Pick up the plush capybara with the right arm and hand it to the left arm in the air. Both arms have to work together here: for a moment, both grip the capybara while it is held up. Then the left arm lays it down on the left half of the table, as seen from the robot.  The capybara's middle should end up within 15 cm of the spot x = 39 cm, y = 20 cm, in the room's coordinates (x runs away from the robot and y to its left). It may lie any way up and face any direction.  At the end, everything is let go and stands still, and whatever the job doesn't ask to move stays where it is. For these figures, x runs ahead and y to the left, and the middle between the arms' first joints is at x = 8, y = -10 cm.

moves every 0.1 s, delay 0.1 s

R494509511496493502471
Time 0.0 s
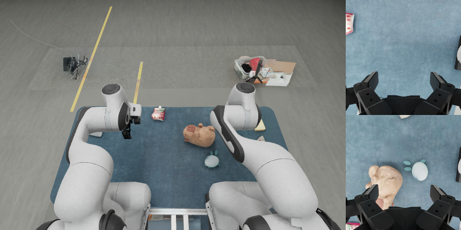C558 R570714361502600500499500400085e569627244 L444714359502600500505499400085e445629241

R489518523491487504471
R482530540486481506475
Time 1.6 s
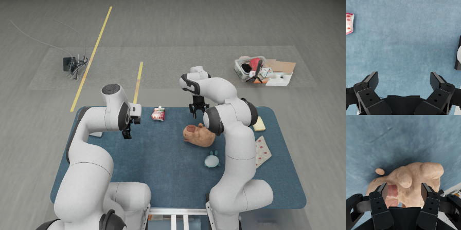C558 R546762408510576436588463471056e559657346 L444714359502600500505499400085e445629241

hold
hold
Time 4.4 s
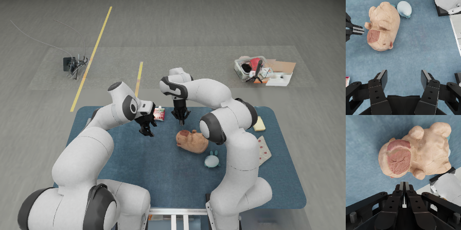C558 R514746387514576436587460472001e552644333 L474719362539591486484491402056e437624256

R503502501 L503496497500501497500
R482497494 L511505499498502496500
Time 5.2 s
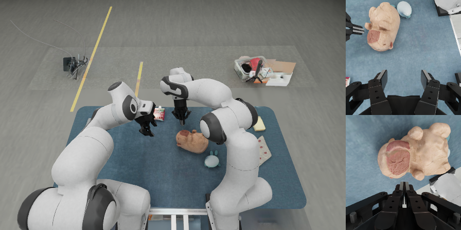C558 R515747387512575435587461471001e552644333 L475718361541590485482492402056e437623257

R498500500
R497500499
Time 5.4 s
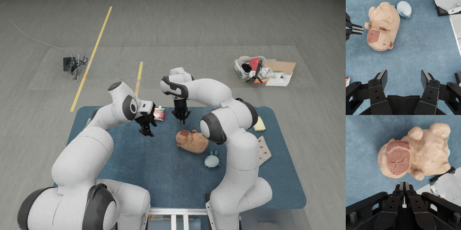C558 R516747388512575435587461471001e552644333 L475718361541590485482492402056e437623257

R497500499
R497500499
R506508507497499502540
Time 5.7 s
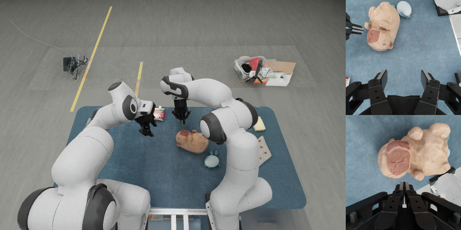C558 R515747387512575435587461471001e552644333 L475718361541590485482492402056e437623257

R517516516494498505540
R531528528491498508540
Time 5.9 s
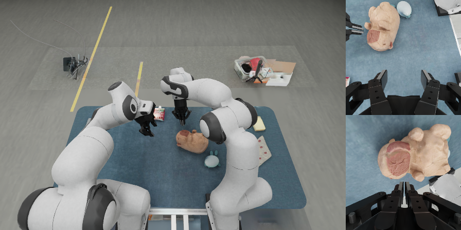C558 R519750390510573432589463474013e553648337 L475718361540590485482492402056e437623257

R537532532489497509540
R531530524490497508535
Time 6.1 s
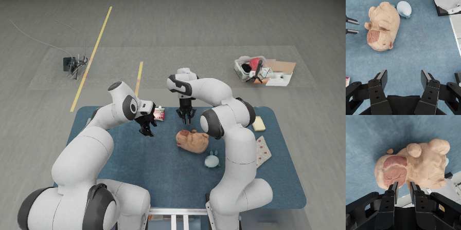C558 R527757396506568427592468478029e555657344 L475718361540590485482492402056e437623257

R524528517492497507527
R513519504495497505519
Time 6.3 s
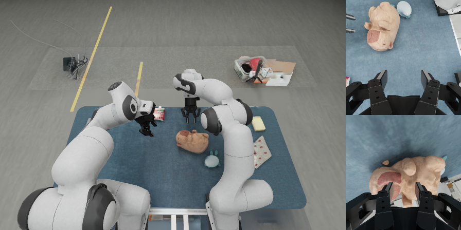C558 R533764400504564423594472481046e557665350 L475718361540590485482492402056e437623257

R507513496496498503510
R501505495
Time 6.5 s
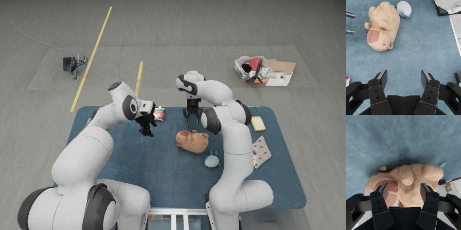C558 R535767399503561421595474483056e558669352 L475718361540590485482492402056e437623257

hold
hold
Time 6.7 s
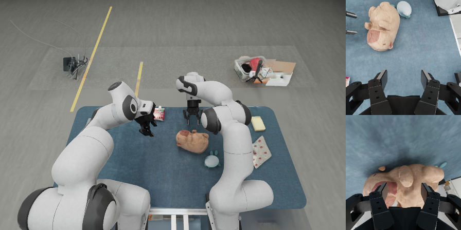C558 R535767399503561421595474484056e558669352 L475718361540590485482492402056e437623257

hold
hold
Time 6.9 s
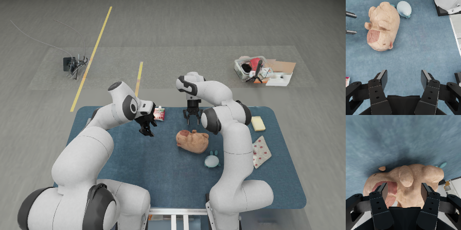C558 R535767399503561421595474484056e558669352 L475718361540590485482492402056e437623257

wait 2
R500505493
R501510487
R501514481501500500500
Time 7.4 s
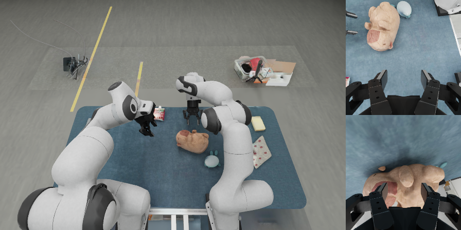C558 R535769396503561421595474484056e558667351 L475718361540590485482492402056e437623257

R501514480
R501511483
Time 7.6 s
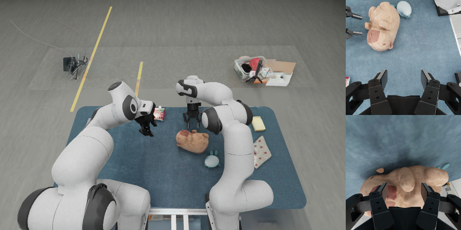C558 R535772392504561421595474484056e559665350 L475718361540590485482492402056e437623257

R500509488501501500500
R500505495501501500460
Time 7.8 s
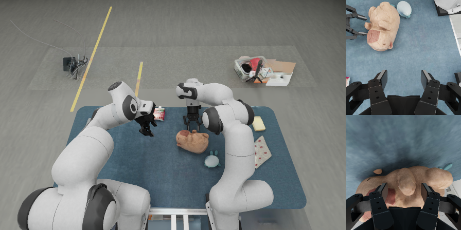C558 R535774390504562421595474484056e559663349 L475718361540590485482492402056e437623257

R500501497501501500460
R499500499500500500460
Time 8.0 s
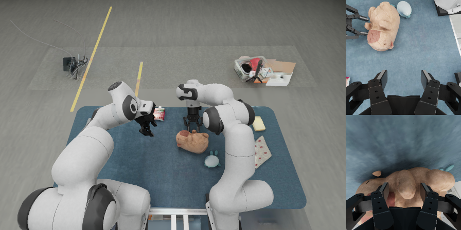C558 R535774389503562422595474483044e559662349 L475718361540590485482492402056e437623257

R499500499500500500460
R499500499500500500465
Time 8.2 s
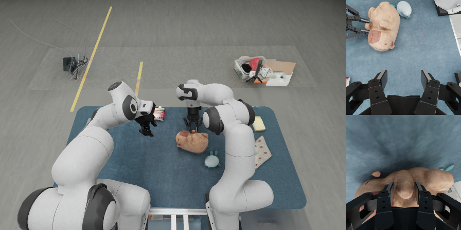C558 R535774389503562422595474483026e559662349 L475718361540590485482492402056e437623257

R500501500500500500474
R500500500500500500477
